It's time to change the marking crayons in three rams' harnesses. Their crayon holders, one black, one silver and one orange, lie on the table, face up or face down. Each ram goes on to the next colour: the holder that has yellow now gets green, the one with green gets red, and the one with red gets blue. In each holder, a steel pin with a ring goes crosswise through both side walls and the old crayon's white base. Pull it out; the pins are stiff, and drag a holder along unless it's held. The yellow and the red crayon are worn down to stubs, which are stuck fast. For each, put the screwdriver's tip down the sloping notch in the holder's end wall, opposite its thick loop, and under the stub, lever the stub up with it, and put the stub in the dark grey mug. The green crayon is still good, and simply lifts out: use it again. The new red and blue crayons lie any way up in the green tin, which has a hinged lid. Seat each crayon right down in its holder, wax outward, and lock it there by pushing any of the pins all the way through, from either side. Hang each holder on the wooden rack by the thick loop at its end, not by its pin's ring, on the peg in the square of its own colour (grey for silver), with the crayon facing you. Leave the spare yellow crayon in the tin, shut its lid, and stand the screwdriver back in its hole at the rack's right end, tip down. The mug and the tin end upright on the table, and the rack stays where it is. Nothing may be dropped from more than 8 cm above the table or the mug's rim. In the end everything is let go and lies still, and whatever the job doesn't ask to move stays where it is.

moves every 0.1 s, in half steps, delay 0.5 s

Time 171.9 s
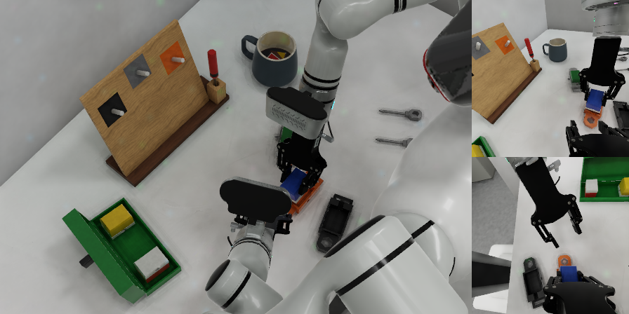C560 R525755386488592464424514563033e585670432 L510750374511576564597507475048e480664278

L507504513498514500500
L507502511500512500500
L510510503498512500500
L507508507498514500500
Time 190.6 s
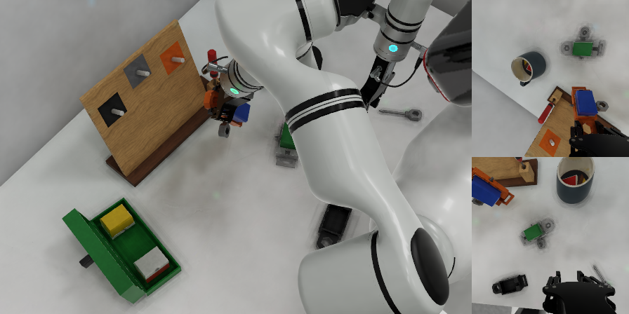C560 R557746420490599488561515578035e617662444 L488731417464585539474531408032e510615359

L489498511497508506490
L493498509498506504490
L491498511495510506490
L490498513497508506490
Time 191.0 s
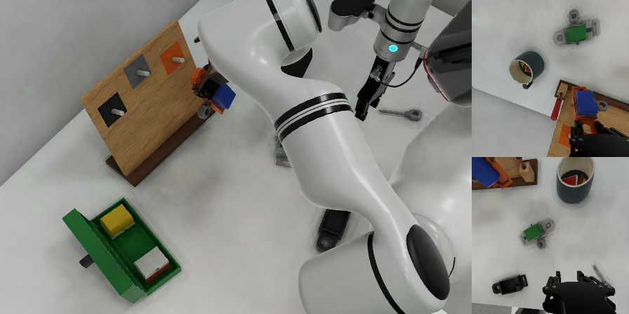C560 R557746420490599488561515578035e617662444 L483728425463583542454523414032e506618358

L493500509498506504490
L495498507498506504490
L491498507498504504490
L493498509498506504490
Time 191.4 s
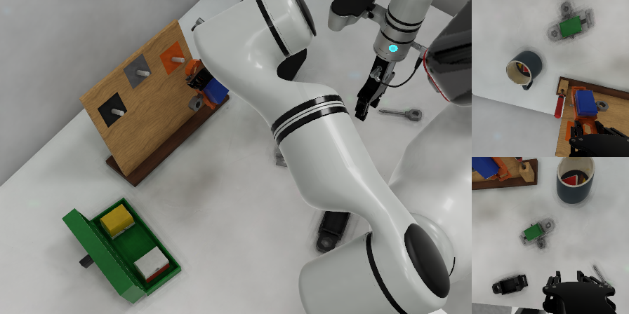C560 R557746420490599488561515578035e617662444 L480727428463582543446518418032e505620359

L495500506
hold
hold
hold
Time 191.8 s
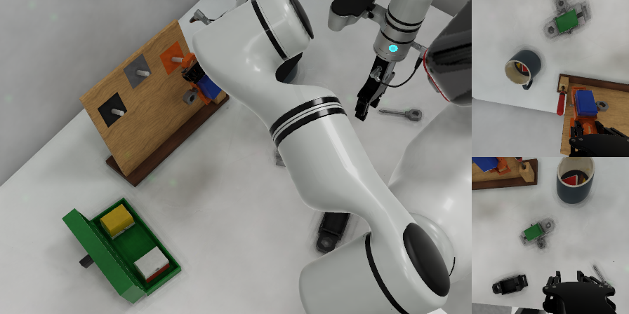C560 R557746420490599488561515578035e617662444 L479726430462582543441515420032e505622359

hold
L491510509498502500490
L482518516
L480524516
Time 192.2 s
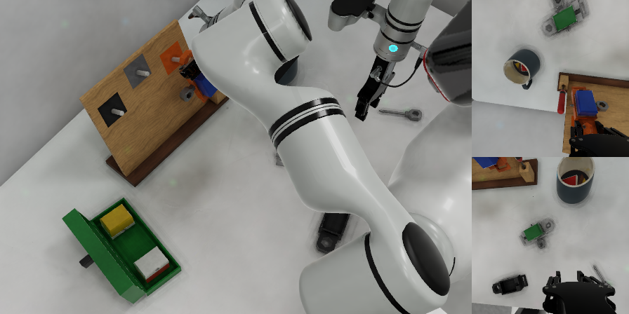C560 R557746420490599488561515578035e617662444 L478726431462582543440514421032e504624359

L486526517
L486522515
L486520513
L489516505
L494514499
R481498494500514496521 L498508500500500500515
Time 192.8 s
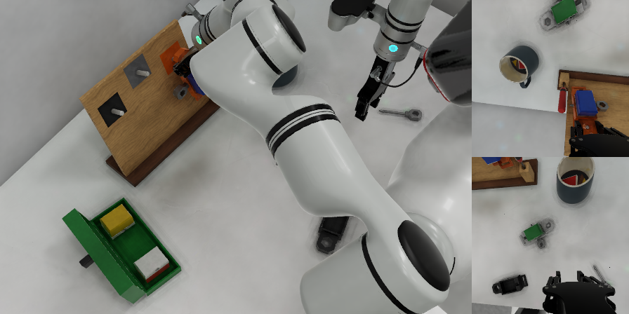C560 R557746420490599488561515578035e617662444 L475729434462582543439513422032e504630359

R463496488501530494521 L500504502500500500515
R450496482501534494512 L502500502500502500511
R454502483501534492500
R452504482501532494500 L512478487
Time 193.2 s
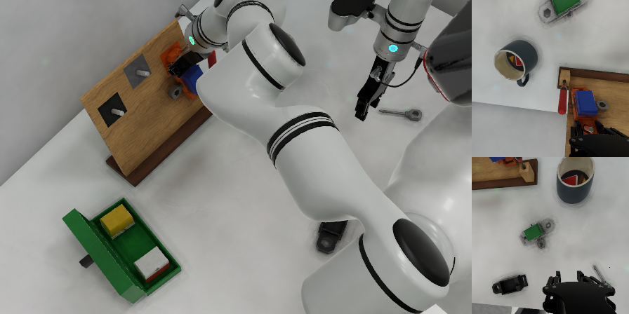C560 R557746420490599488561515578035e615663444 L472733436462582543440513421032e504637359

R454508483501532494500 L521454476
R454512483503534494500 L512446479
R456514483503534494500 L504456482
R458514483503532494500 L499476460e478452481
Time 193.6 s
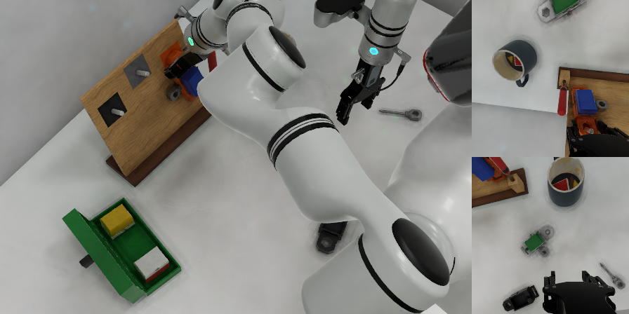C560 R548745418493599490580511559055e606665442 L472733437463582543439513422045e504635359

R461516486503532494500 L495488441e473450475
R473512487502520498500 L489494454
R479512490502518498500 L491492457
R475516491502524496500 L496494443
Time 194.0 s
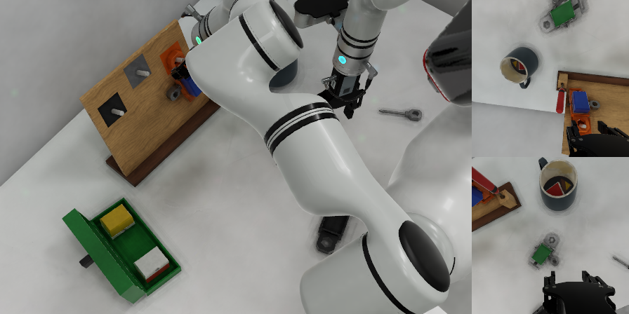C560 R539748415495600493593507537055e594669437 L476726431463583542440513421045e502624357

R471514489502522496500 L493494437
R473516487502522498500 L495492451
R475516489502520498500 L495494459
R479514490500516498500 L494496465e474492479
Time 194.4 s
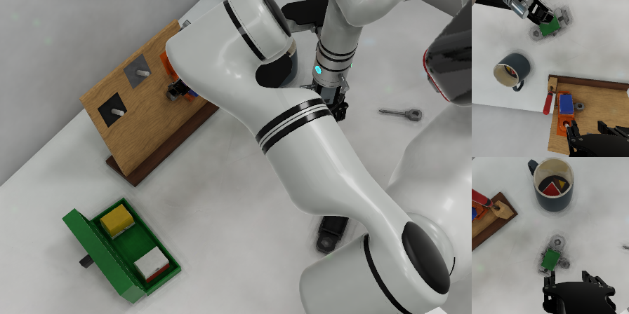C560 R533750413497600496598504518055e586670432 L475725420463582543440514421045e499616354

R483510492500514498500 L493498471e476498481
R487512494502514498500 L494500483
R485510494502514500500 L497500494
R487510492502510500500e482490496
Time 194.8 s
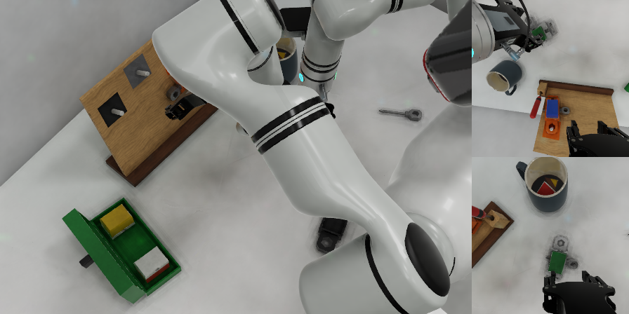C560 R529753411498600498600502503055e581671428 L475725410463582543439514422045e497610351

R489508495502508498500e482486500
R490506499502508498500
R492508499502510498500
R493508495500510498500
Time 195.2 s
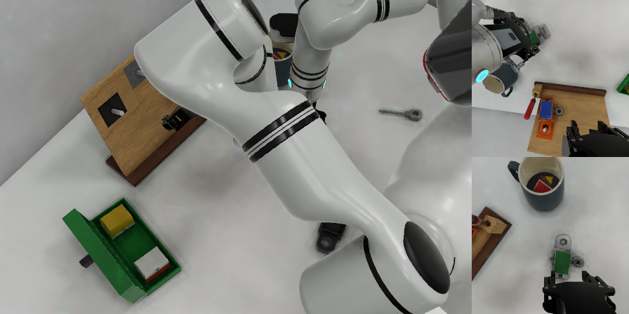C560 R525756410499600498600501491055e577671424 L474724405463582543439513422045e493609348

R492504497
R496502498
hold
hold
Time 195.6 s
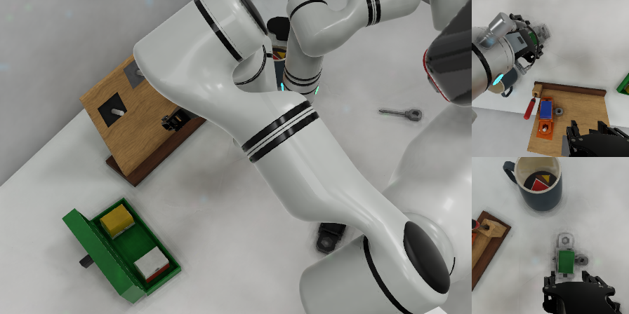C560 R523758409500600500599500484055e574670423 L474724405463582543439513422045e493609348

hold
R500520498 L513508489506492487500
R500538498 L526514481509486473500
R502542498 L525518473510484469500
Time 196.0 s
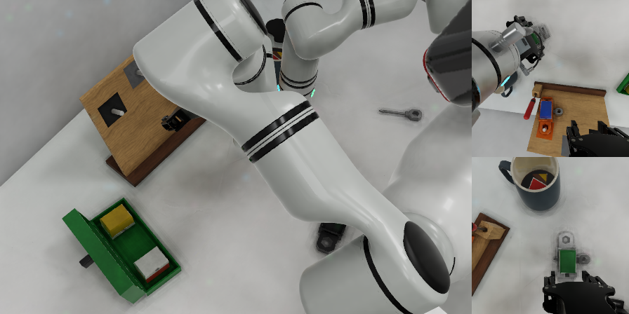C560 R522758409500600499598499481055e573670422 L474724405463582543439513422045e491610346

R502536498 L525516475510482469500
R502520498 L525518471508482469500
R502506498e497490510 L525516473508482467500
R502500500502498500475e496486516 L525518471506482466500
R499498506502498500475 L525518473504482468500
R500500504500500500484 L527518473504482468500
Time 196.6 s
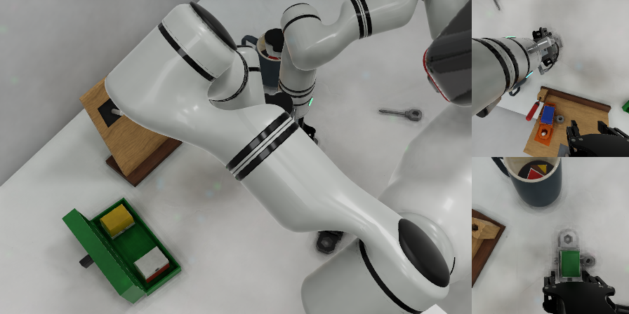C560 R522766409500600499598500481055e572671420 L480727401476586546453531417045e484611340

R500500502500500500489 L529516473504480466500
R502476500500500500488 L527518471502482466500
R500454500500500500488 L527516473500482466500e491506487
R500460502500494500490 L527516475498482468500e498502498
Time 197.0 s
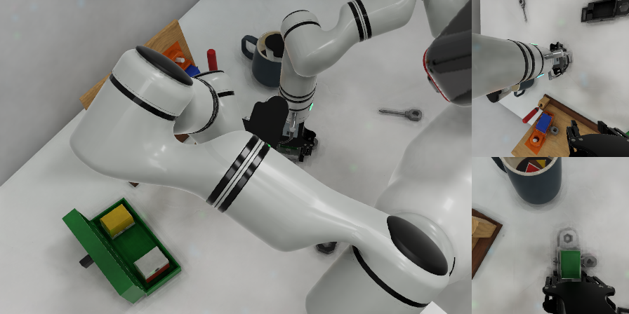C560 R522766408500600500598500482042e572670421 L486731395490588547473543414045e477615331

R500476498500488500490e496478522 L531514479498482468500
R505488493500478500490e496480518 L532514482498482466500
R503492492500468500490 L532512482498484468500
R505496489500464500490 L534512482498486468500e497520506
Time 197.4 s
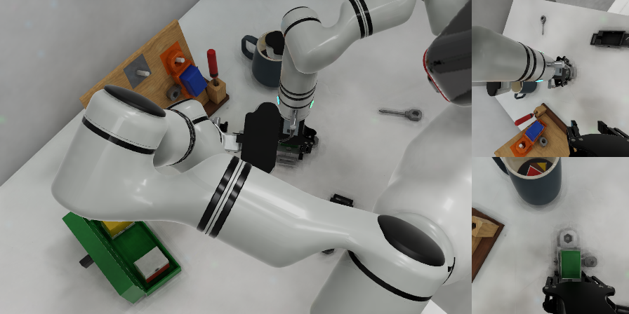C560 R522762408500600500598500481042e572669422 L493735389506588548496548412045e473618326

R506496487500464502490 L535514480496486467500e496528502
R508496487500464500490 L531520471491486469500
R508498487500464500490 L533518476492486467500
R506496487500464500490 L535516476490488467500
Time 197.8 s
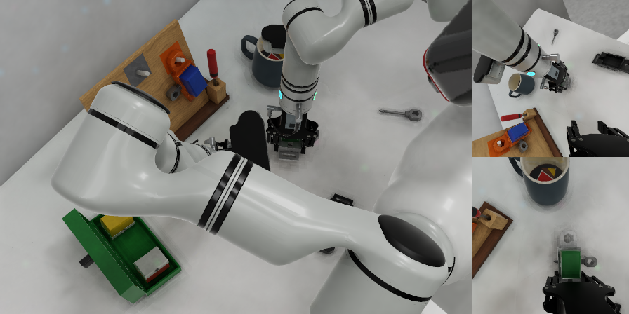C560 R523759407501600500600499498042e571666425 L498738384520586548520544412045e473620327

R508496487500464500490 L535516474489488469500
R506496487500464500490 L537516476489488469500e495544493
R506496487500464500490 L533518472487486468500
R506496487500464500490 L533518472486488468500
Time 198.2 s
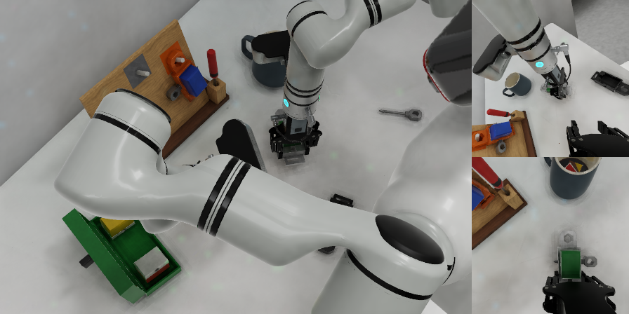C560 R524758404500600500597500525042e571665426 L505741379535581547540532414045e473625329

R508498487500464500490 L533518472486488468500
R508498487500464500490 L524510485492496481500
R508496487500464500490 L511506493499500494500
R506496487500464500490
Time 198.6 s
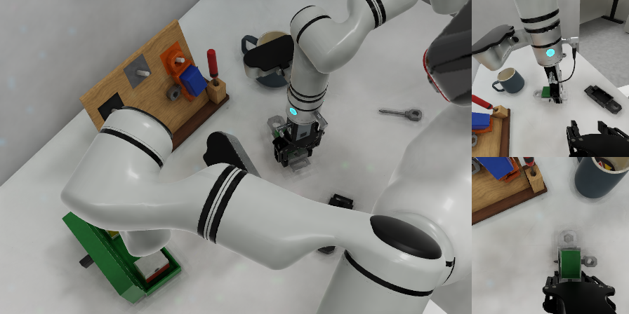C560 R525757401500600500586500551042e571664427 L511744374548575545555514418045e473634329

R506496487500464498490
R508496487500464498490
R508498487500464500490
R508498487500464500490
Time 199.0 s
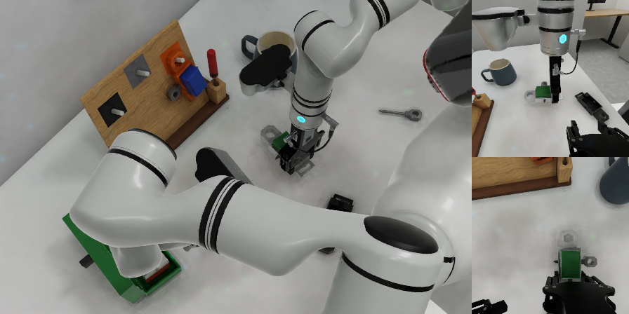C560 R526757398500600500569500572042e570663427 L515746371557571542560500420045e473640329

R507496489500464500490
R508496487500464500490
R508498487500464500490
R508496487500464500490
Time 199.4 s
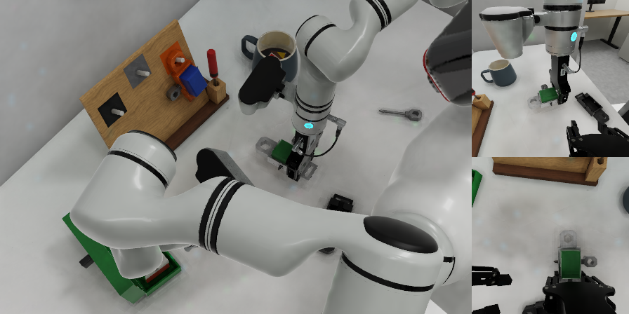C560 R528756395500600500547500588042e569661427 L515747371557570543560500420045e473641329

R508496487500464500490
R508498487500464500490
R508498487500464498490
R508496487500464498490
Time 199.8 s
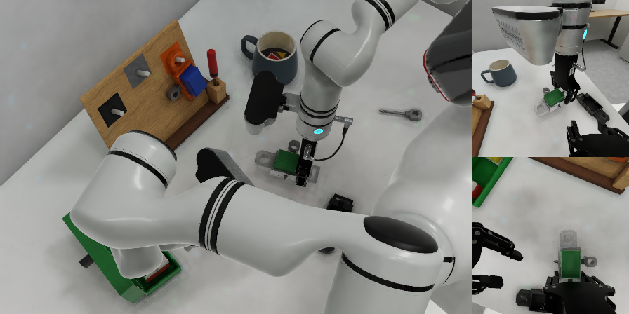C560 R529755392500600500521500598042e568660428 L515747371557570543560500420045e473641329

R508496487500464500490
R510498485500464500490
R508498487500464500490
R505498493500480500490
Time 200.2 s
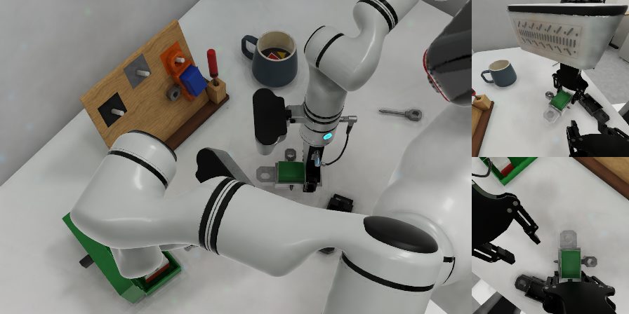C560 R530755390500600500493500600042e567659427 L515747371557570543560500420045e473641329

R505498493500484498490
R507500493500474498490
R507500493500478498490
R509498491500478500490
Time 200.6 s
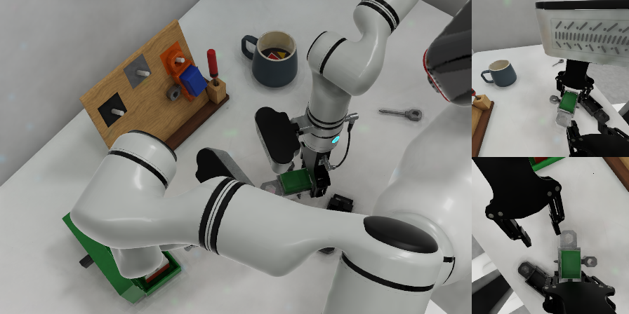C560 R531754387500600500466500594042e565657427 L515747371557570543560500420045e473641329

R507498489500472500490
R505498493500476500490
R504500496500490498490
R504502498
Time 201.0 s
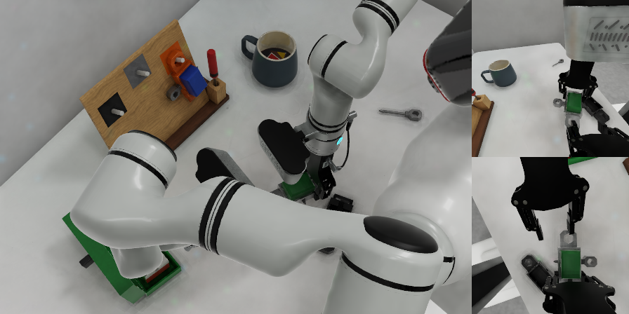C560 R532753385500600500453500588042e564656426 L515747371557570543560500420045e473641329

hold
hold
R504500500
R504500500
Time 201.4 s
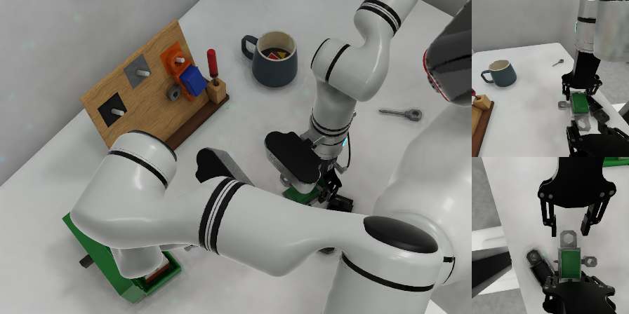C560 R532753384500600500440500580042e563655426 L515747371557570543560500420045e473641329

hold
hold
hold
L509514505
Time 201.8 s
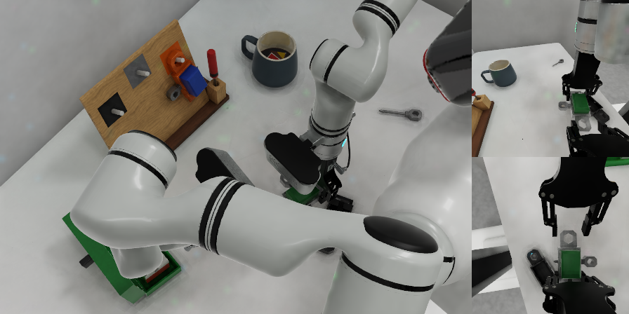C560 R532753384500600500440500580042e563655425 L515747371557570543560500420045e473641329

L519528510498500498500
L523530511
L521524510
L511514505
L504504500
L500502500500498500475
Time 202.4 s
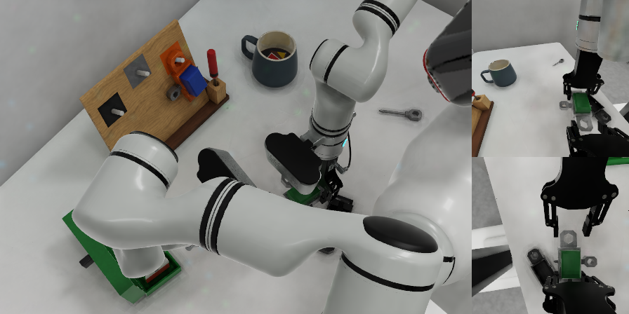C560 R533753384501600500440500580042e563655425 L517749372557570543560500420045e474643329

L500500500500498500475
L500500500500500500485
L500500500500500500489
L500500500500500500489
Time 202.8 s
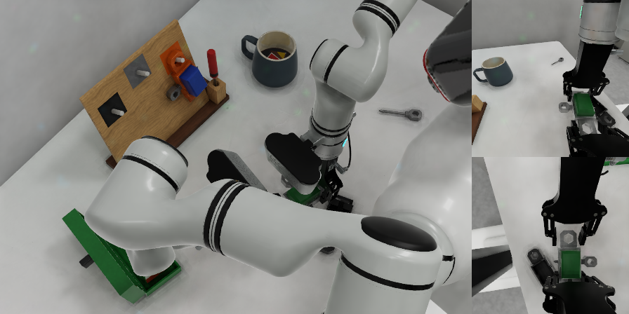C560 R533753384501600500440500580042e563655426 L519752373558570542560499420045e475647331

L500500500500500500489
hold
hold
R500500500500500500514
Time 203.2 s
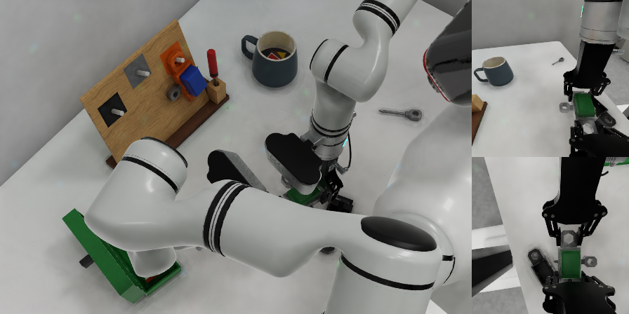C560 R533753383501600500440500580042e563655426 L519752373557570543560499420032e475647330

R500500500500500500513
R500500500500500500510
hold
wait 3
R500472500
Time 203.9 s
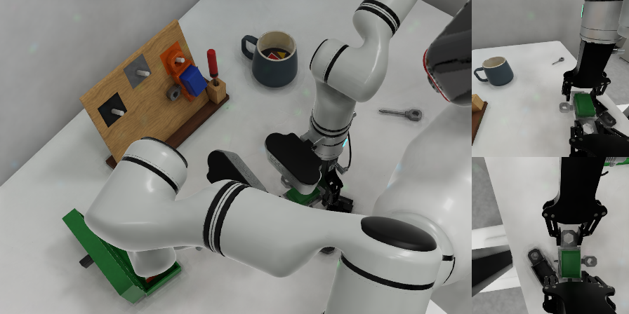C560 R533753383501600500440500580053e563655426 L519752373557570543560499420032e475647330

R500444500
R498452500500496502480
R500470502500492500480
R500486504500482500487
R496494504500474500500
R497500506500468500500
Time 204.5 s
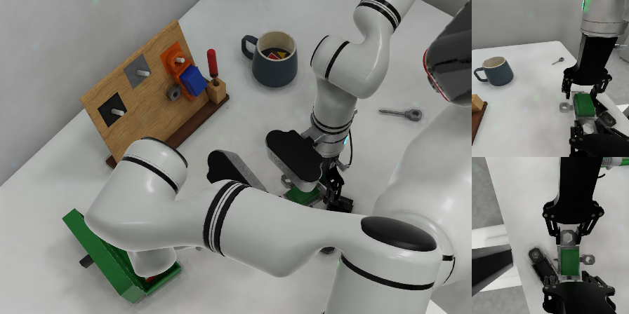C560 R533748383501600500440500580054e562653426 L519752373557570543560499420032e475647330

R495502506500466500500
R497504508500466500500
R497502506498464500500
R497502508498464500500
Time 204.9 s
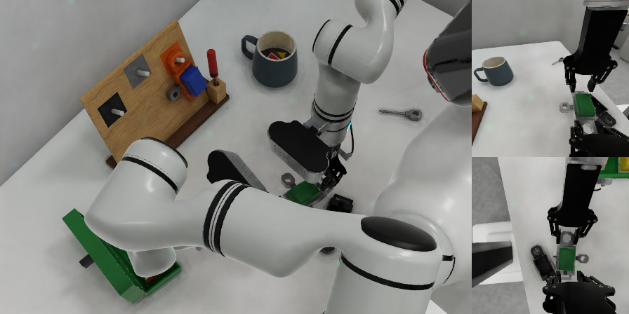C560 R532744384500600500430500571034e561649428 L519752373557570543560499420032e475647330

R495502507500466500500
R497502508500464500500
R497502506500464500500
R497504508500466498500e502504500
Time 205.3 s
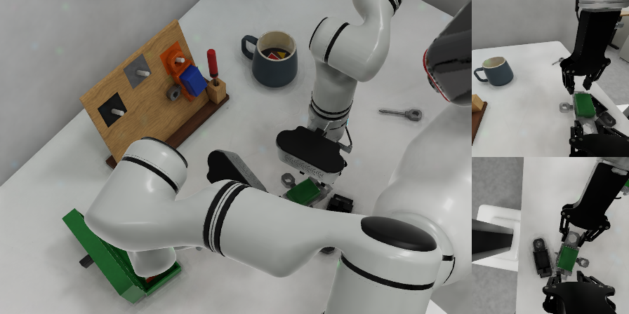C560 R531744386500600500413500549034e561648428 L519752373557570543560499420032e475647330

R495502506500464498500e502506498
R498502504498464500500
R498502504498464500500
R497504508500466500500
